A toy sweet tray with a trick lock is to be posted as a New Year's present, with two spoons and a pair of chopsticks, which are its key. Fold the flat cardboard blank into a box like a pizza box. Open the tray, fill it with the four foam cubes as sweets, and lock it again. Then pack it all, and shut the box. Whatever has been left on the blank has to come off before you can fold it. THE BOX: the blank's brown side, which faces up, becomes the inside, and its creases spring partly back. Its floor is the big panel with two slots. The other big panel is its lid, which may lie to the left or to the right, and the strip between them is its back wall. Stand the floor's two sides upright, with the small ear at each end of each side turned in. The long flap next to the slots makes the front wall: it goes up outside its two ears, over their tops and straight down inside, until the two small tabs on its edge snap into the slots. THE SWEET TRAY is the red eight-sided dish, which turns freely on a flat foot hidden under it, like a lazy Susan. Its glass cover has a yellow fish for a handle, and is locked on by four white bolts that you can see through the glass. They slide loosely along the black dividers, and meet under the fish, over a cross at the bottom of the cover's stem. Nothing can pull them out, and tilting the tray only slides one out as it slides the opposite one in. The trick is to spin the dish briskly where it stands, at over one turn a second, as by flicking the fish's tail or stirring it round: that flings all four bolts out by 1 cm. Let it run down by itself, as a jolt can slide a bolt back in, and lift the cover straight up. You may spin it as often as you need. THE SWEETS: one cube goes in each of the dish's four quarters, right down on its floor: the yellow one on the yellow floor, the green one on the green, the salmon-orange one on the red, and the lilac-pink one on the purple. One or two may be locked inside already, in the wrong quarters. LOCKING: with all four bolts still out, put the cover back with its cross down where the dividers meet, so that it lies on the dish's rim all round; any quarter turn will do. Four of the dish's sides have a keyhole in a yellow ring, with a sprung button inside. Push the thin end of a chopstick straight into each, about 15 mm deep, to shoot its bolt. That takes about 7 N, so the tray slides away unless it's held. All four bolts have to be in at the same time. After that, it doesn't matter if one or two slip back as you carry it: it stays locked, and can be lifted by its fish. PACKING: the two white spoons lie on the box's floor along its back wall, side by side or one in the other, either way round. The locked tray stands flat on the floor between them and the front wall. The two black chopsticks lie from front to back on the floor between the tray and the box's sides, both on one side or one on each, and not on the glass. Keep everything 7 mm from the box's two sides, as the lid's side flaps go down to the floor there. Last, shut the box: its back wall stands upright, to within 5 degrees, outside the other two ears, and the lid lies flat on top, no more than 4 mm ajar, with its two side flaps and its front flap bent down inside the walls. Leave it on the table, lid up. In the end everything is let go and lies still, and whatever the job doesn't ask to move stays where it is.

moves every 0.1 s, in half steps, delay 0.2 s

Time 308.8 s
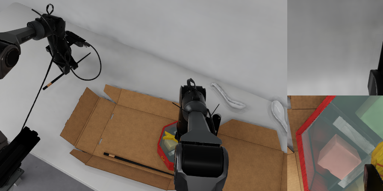C553 R531729381501600498467498406024 L428730457502600501576499435005

L571498462502534502496
L573500462504534502496
L571500466504532502496
L575500466504532502496
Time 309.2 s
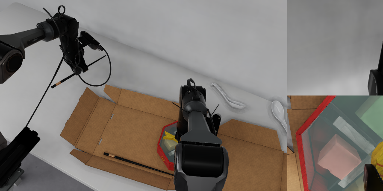C553 R531729381501600498467498406024 L441726451502600502563500422005

L575500466504532502496
L571506466504532502496
L571512464504532504496
L571514462504532504496
